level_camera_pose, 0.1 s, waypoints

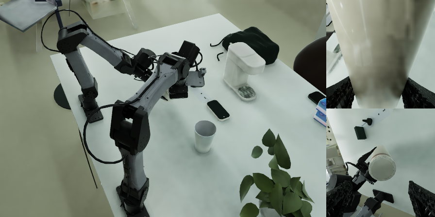R 52 734 862, -1 79 62, 9 62 -78, 85. L 33 892 982, 80 50 -34, -57 46 -68, 64. Camera 999, 0 71 70, 100 0 0
R513684466499579562509562422085 L508723495580550466443546432064

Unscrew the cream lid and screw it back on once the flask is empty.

R512684467497578562510562422085 L511718497583545469447552433022
